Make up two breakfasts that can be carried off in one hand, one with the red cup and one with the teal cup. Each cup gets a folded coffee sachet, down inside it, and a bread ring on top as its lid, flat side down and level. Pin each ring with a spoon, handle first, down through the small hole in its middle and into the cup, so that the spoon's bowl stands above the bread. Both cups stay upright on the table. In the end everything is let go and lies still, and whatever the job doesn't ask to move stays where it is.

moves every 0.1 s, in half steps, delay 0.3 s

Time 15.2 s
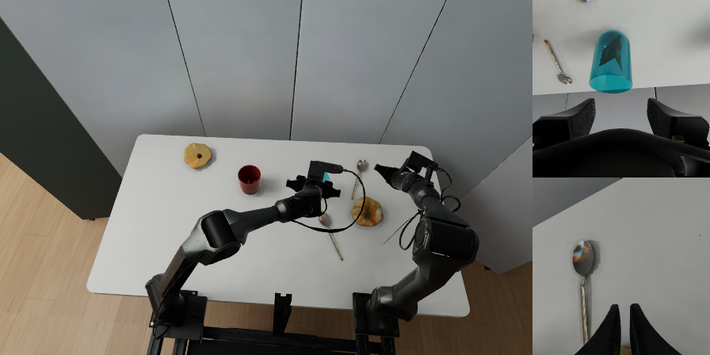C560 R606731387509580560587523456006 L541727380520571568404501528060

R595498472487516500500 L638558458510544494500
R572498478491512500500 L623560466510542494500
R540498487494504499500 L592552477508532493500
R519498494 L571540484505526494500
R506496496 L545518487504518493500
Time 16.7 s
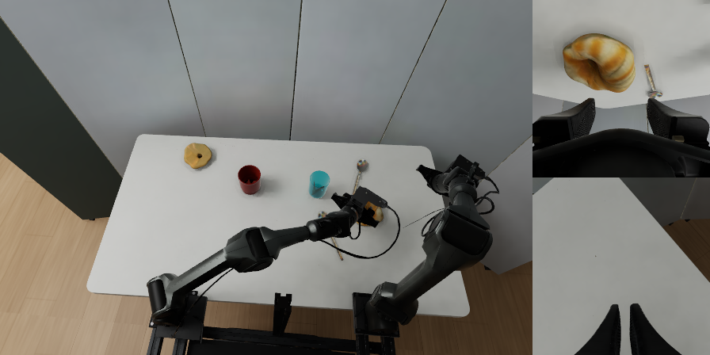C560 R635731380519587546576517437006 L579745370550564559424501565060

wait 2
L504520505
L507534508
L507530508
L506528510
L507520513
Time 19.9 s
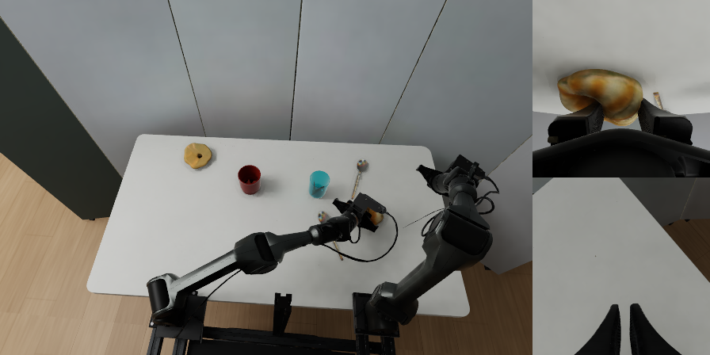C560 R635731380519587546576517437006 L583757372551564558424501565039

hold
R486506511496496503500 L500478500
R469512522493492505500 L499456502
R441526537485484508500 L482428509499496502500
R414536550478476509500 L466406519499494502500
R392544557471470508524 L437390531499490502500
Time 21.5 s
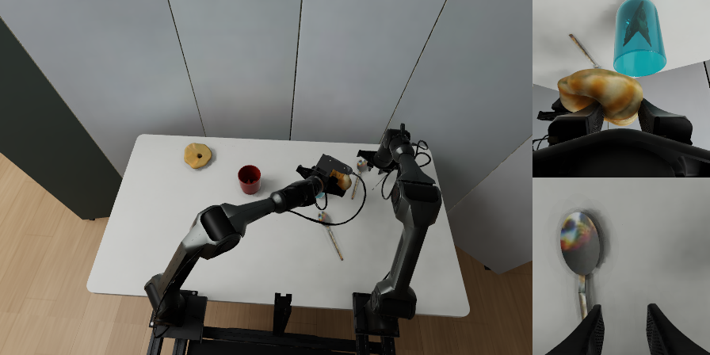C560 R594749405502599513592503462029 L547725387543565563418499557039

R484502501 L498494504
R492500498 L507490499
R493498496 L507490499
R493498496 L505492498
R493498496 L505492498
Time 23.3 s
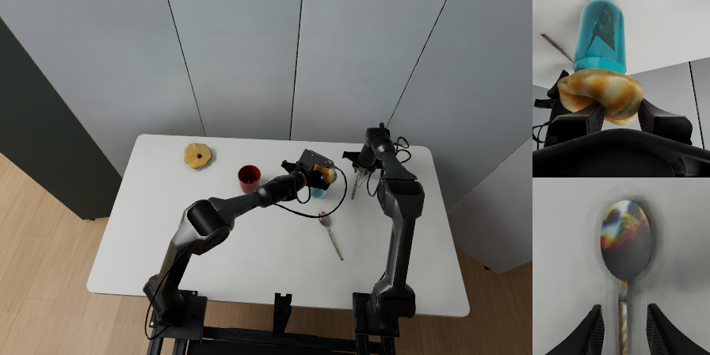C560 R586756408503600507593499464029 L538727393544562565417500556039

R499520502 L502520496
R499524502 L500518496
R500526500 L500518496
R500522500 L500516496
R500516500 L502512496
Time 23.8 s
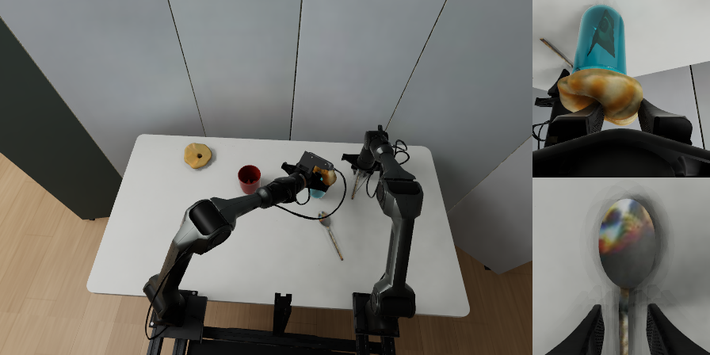C560 R586759408503600507593499464029 L538729393544562565417500556039

R499510502 L501506498
R499508502500500500495 L500502500500500500523
R502508501500500500495 L500498500500500500523
R501506503502500501492 L500498500500500500512
R501504503502500501492
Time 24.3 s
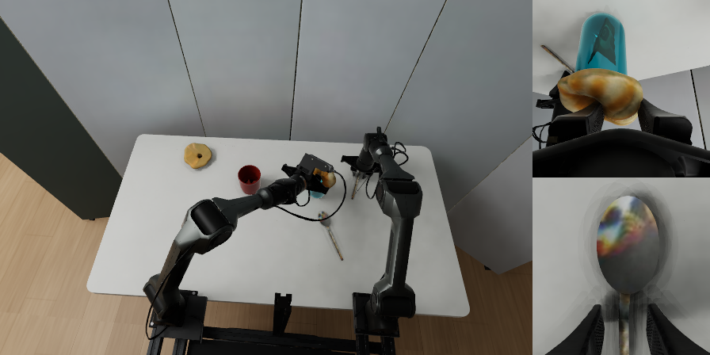C560 R585761408503600507593499464028 L538731393544563564418500557043

R501502503502500501492
R501502498500500500492
R501502498500500500493
R501502498500500500495
R500500500500500500495
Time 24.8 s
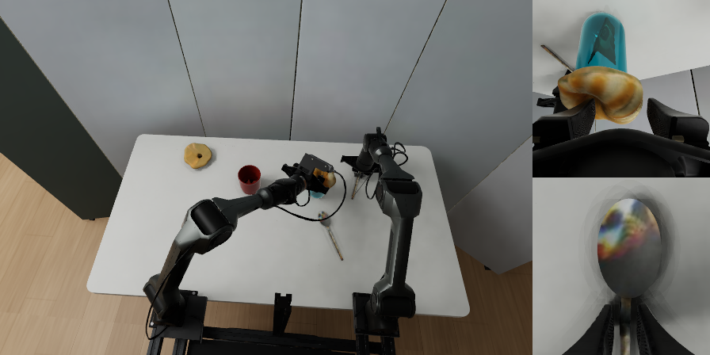C560 R585762408503600508593500464014 L538731393544563564418500557060

R500500500500500500495
R500500500500502500495
R500500500500502500495
R500498500500500500495
R500500500500500500506
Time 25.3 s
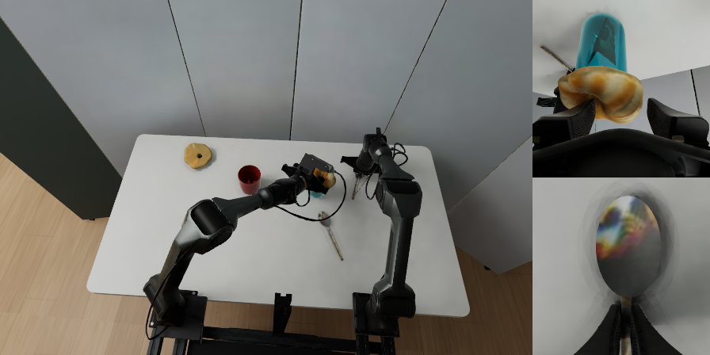C560 R585763408503600507593500464007 L538731392544563564418500557060

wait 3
R500480500 L496478495
R500460500 L492456489
R497432510510496503500 L487434486
R494404521521494504500 L482422486500496500500
R485376537539490507500 L463438510496484500500
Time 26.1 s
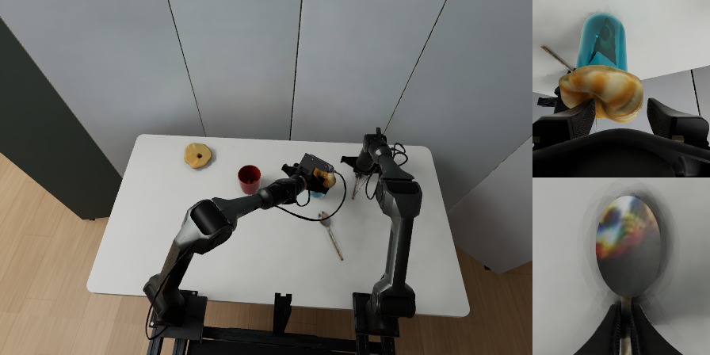C560 R585762408503600507593500464007 L538730392544563564418500557060

R479362545552486508500 L446454535490474497500
R472354546563482508500 L412478563483460498500
R469348543567482505500 L384494582477450497500
R460346534571482502500 L362508585474446498540
R451346526572482501500 L358522580471446499540
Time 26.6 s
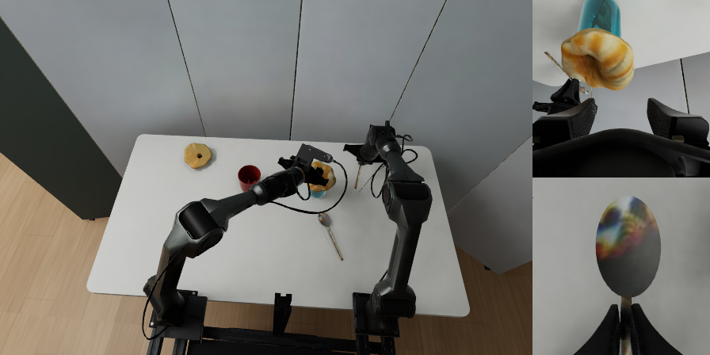C560 R584742412500596527595508470007 L534719393540565565414502550060

R436352512574482500500 L356538570470450501525
R425358502575482498500 L355548565470450502506
R412372484576484496500 L353556555470452502500
R402384468576484496500 L352560548470452502500
R398412450570486495500 L352564539470454501500
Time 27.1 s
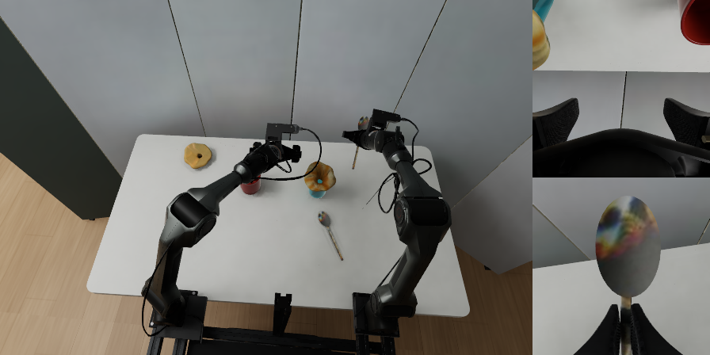C560 R575715417493573568598519489007 L507720409517576563402510514099

R397436438564488494500 L352564535471454499500
R413466433551494492500 L353566528470452498500
R427484431540498491500 L353568524470452498500
R451492446530500490500 L353570515470452498500
R467494459522502493500 L354572509471452496500
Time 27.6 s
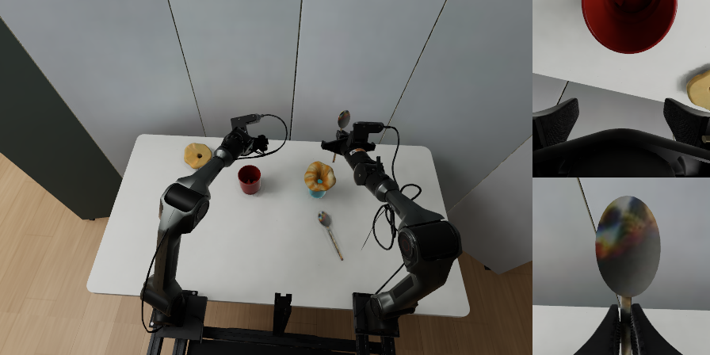C560 R554700407485537592598517510007 L477731419498587549403510479099

R486488479513502496500 L366568503475454496500
R496484491510502498500 L377562500478456495500
R501482498507502499500 L405550497481466497500
R502484501506502501500 L430538496486474497500
R500486500 L460522495490484497500
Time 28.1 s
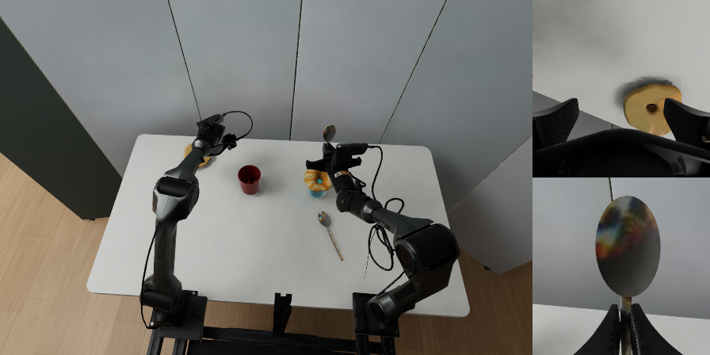C560 R544701398485524596599509513007 L448745423487595530414505448099

R500486500 L482512495494490499500
R500488500 L491506495498494499500
R502492501 L493506496
R500496500 L493508496
L495504497
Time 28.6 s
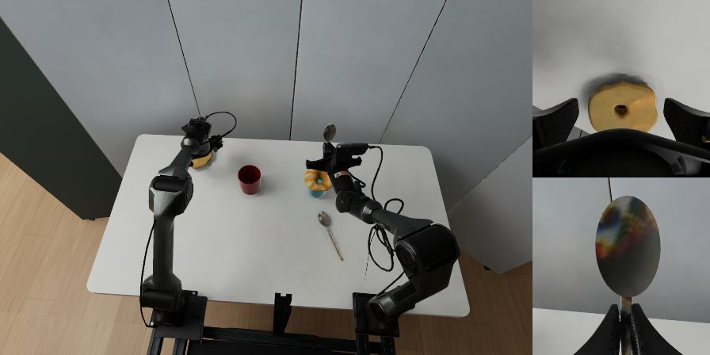C560 R544700398485522596599509513007 L437750423485597521422502438099

L496504498
L498504499
hold
hold
hold
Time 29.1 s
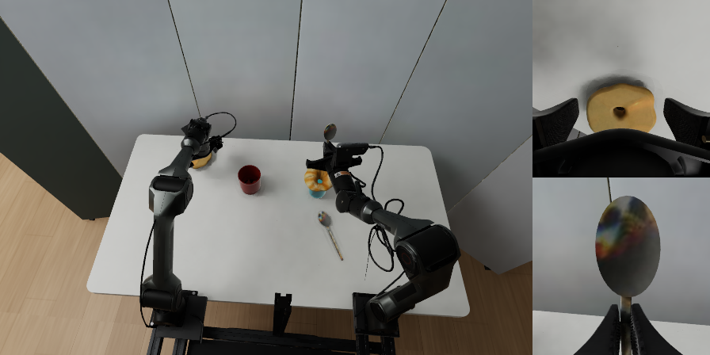C560 R544700398486521597599509513007 L437750422485597520423502437099

R501512498 L499522502
R503524495501500503500 L499544502
R504534493499500506500 L499560502
R502544492497498505500 L498568499
R499548493 L491544509
R496548494 L482520518
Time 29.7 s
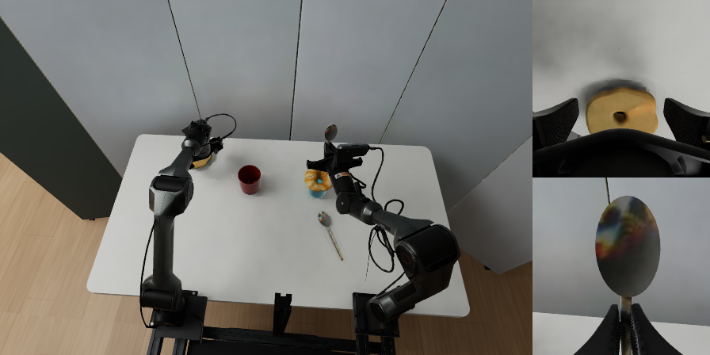C560 R545700397486520597599510512007 L437754422486597521423502436099

R496546494 L476502526
R498546495 L474494529
R496544494 L474494525
R493544492 L477498519
R494550490 L484500510
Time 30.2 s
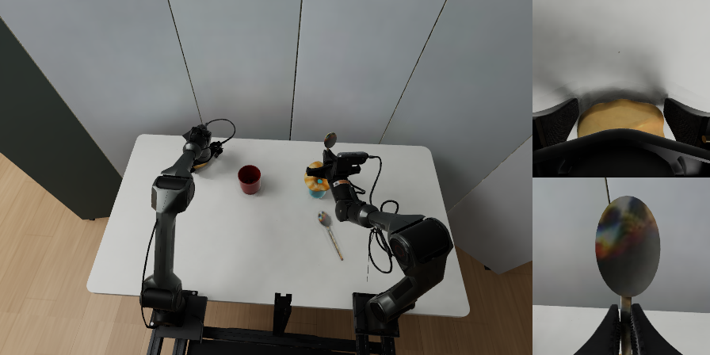C560 R545708395486520597599512512007 L435761425486597522424503435099

R492554489 L490500502
R492554489 L495500497
R494548490
R494542490
R495530493
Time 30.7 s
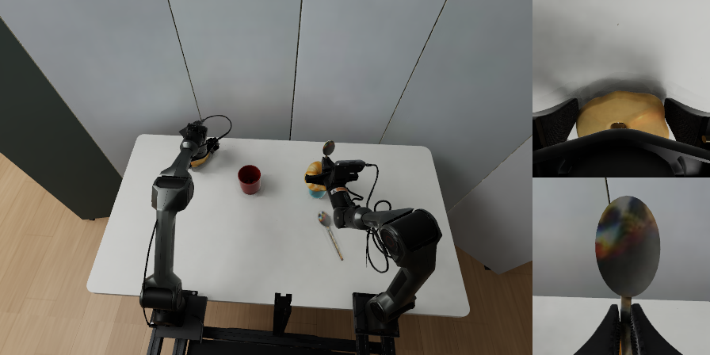C560 R545716394486520597599512512007 L432761428485597522424503435099

R494526495
R494526495
R495530493
R495532493
R495530493
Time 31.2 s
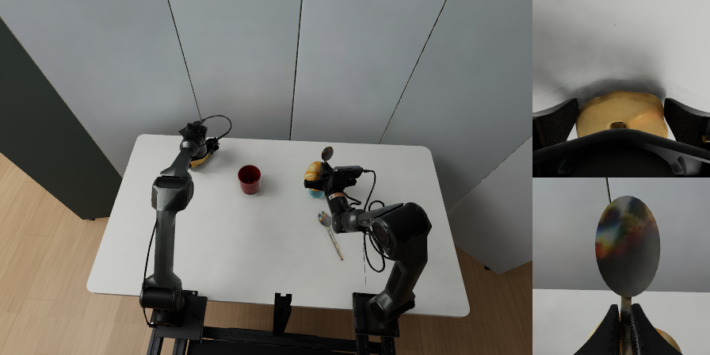C560 R545721393486519597599512512007 L431761428485597521423502436099

R495532493
R496526494
R496518494
R497514496497498501523 L502500501499500502495
R497514496497498501523 L502500501499500502495
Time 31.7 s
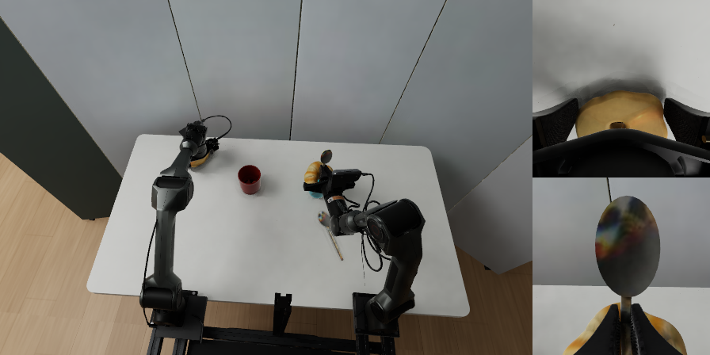C560 R544724392486519597599512512007 L431761428485597520423502436099

R496516495496498500513 L500500500500500500492
R496516495 L503500499500500500492
R497512496 L503500499500500500492
R499510497 L503500499500500500492
R499508497 L501500498500500500495
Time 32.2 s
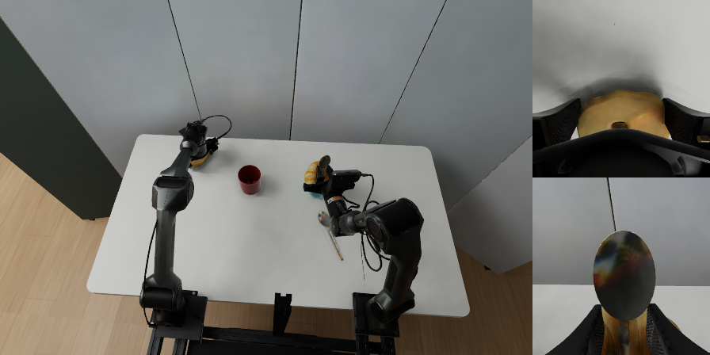C560 R544725392486519597599512512029 L431761428485597520423501436092

R500506500 L500500500500500500495
R500502500500500500515 L500500500500500500506
R500502500500500500515
R500500500500500500507
hold
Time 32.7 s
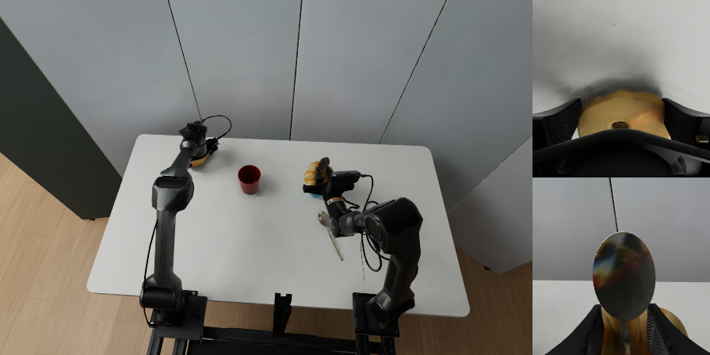C560 R544726392485520597598512513033 L431761428485597520423501436091

hold
hold
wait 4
R504492484500500500513 L500480491
R507486465500500500513 L499462484
R509472437500500500506 L514446482505502498500
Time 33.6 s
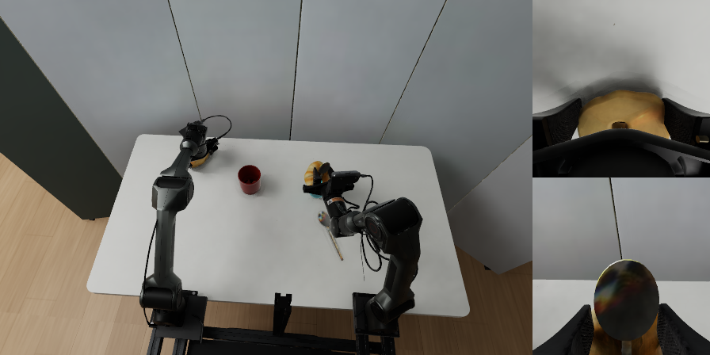C560 R544726392485520597598512513044 L431761428485597520423501436091

R516460421 L530436486513504496500
R516456421501502503500 L563430487525508490500
R514460429499502506500 L594426492537512485500
R494462441486500518500 L620422485549516478500
R479464449475496528500 L632416475556518475500
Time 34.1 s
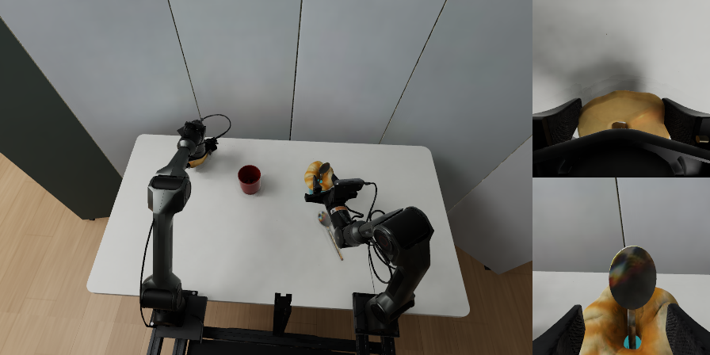C560 R544722381483522596598512515057 L433754424486597521422502437091

R462470456461492536500 L634414463559518467500
R452474462452490541500 L632412457558520465500
R440468472446488544500 L625408449559524463500
R435462478443486545500 L623406444558528462500
R432452488443482545500 L618404437555530458500
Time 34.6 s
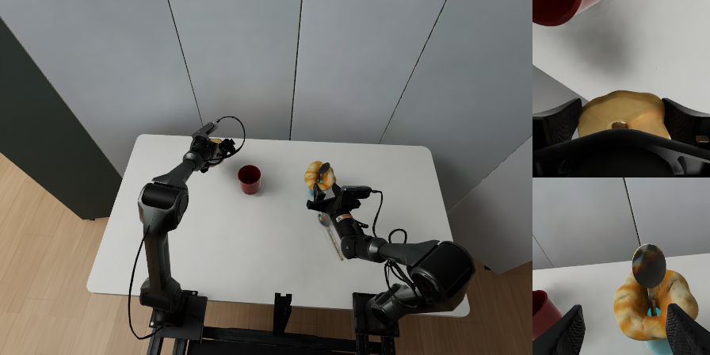C560 R541714369476531592594530514057 L456740415504586550419532451091

R432442497445480546500 L616402431553532457500
R434428507449478548500 L612400422550536454500
R434420511450478549500 L606398415546538454500
R440420517448478550500 L599394407544540453500
R446420517447478551500 L596392401542542452500
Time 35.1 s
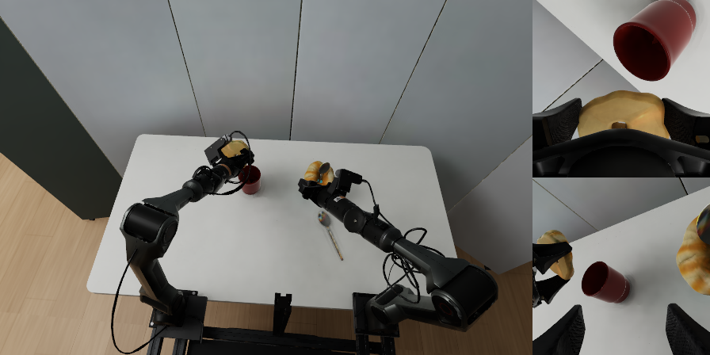C560 R528705366454553572579562505057 L479724401535559573425564483091

R455420518446476549500 L585390395541542451500
R462422517446476549500 L577390389538544452500
R471432512450478544500 L561398394532540456500
R478440507453480539500 L550406402529536461500
R486454502464484531500 L536424420524530467500
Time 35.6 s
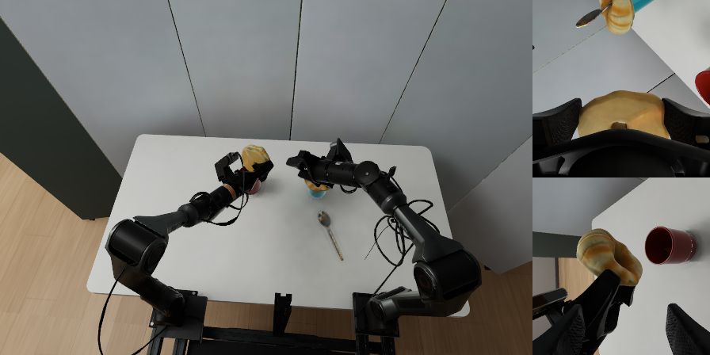C560 R517689371428554544554583488057 L497706381567523570449584521091

R490462497473486522500 L525436434519524472500
R493474496484490514500 L515456458512516481500
R497480496493494510500 L510470476508510488500
R498484499496498507500 L506480488505506494500
R500484500 L505484491503504495500
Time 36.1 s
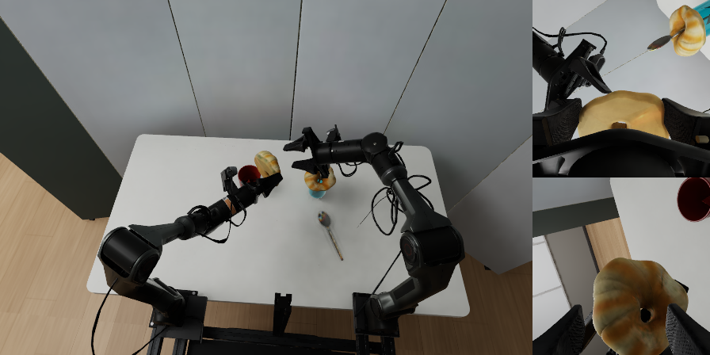C560 R514681374414546522539587469057 L505693365583497556475587542091

R500486500 L504486493503504495500
R500486500 L504486493503502495500
R500488500 L504488493
R500492500 L502492496
R500496500 L500496500
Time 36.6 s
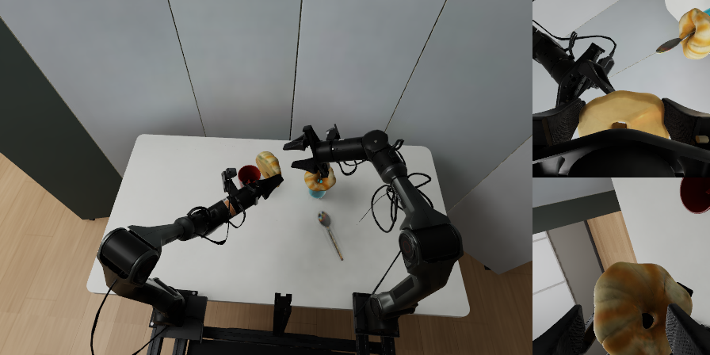C560 R514680374413545520538587467057 L505691364584494554478587543091

hold
hold
hold
hold
hold
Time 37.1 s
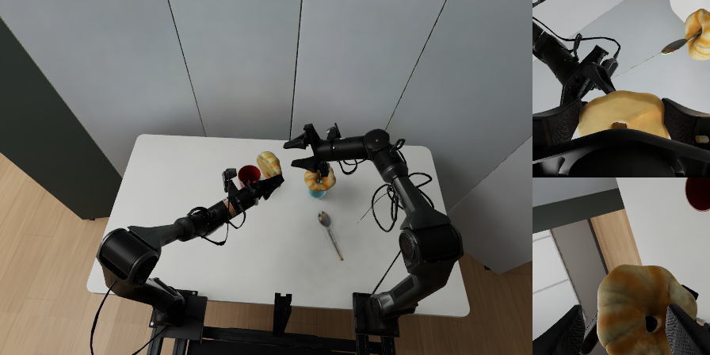C560 R514679374412544520536587468057 L506690363584493553479587544091

hold
R483502494488504494500
R466502487472508488500
R458508485476506490500
R459512484486504493500
R466516487496502495500
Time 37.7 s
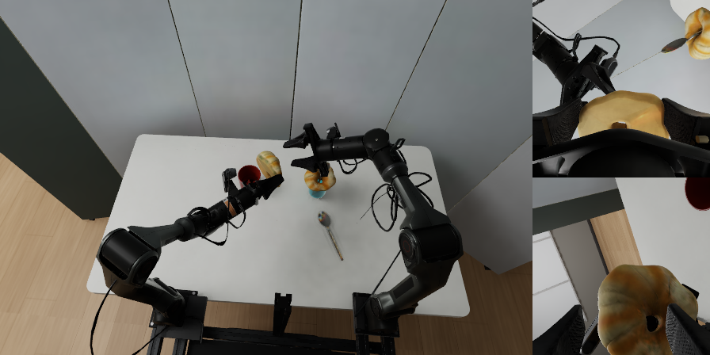C560 R513678374413545519536586464057 L506690363584492554479587545091

R478512495
R484514496
R485514495
R483516494
R481514493
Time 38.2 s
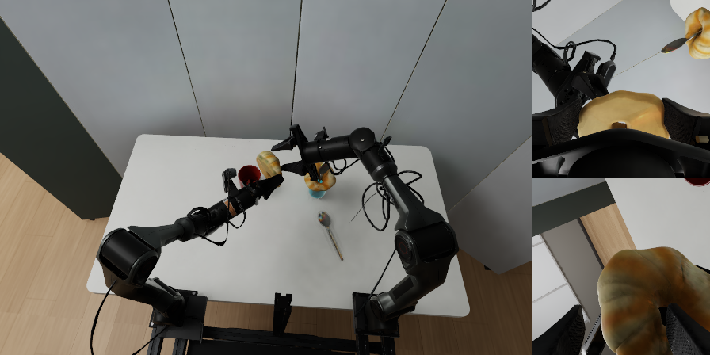C560 R506679371414549516538581456057 L506690363584492554479587545091

R483514494
R483514494
R489514495
R493512496
R496512495502500496495
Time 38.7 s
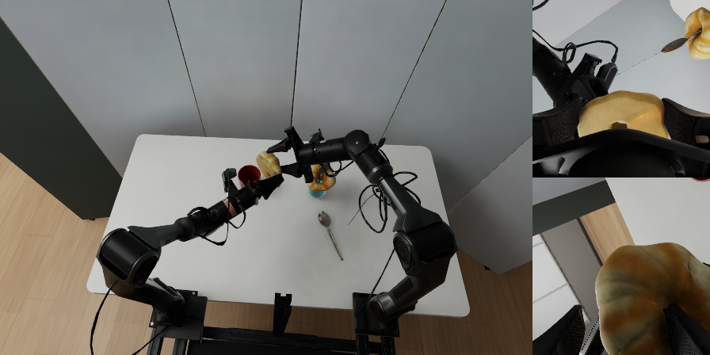C560 R502679370414549516538581456057 L506690363584492554479587545091

R497510496502500496495
R496510498502500496492
R496508498502500496492
R496506498501500498492
R498502499501500498492
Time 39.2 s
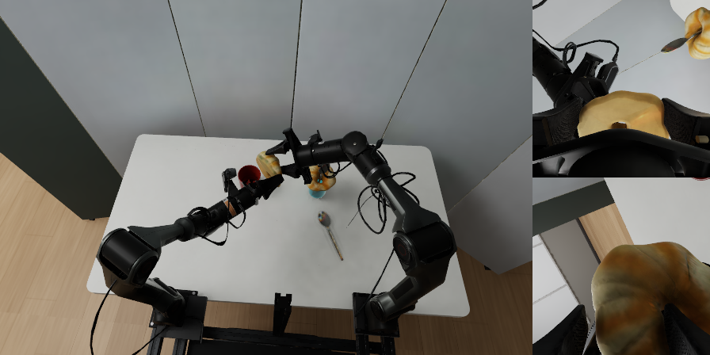C560 R502680369414549516538581456051 L506690363584492554479587544091

R498500499500500500492
R498500499500500500492
R499500497497500501492
R499500497497500501495
R499500497497500501495
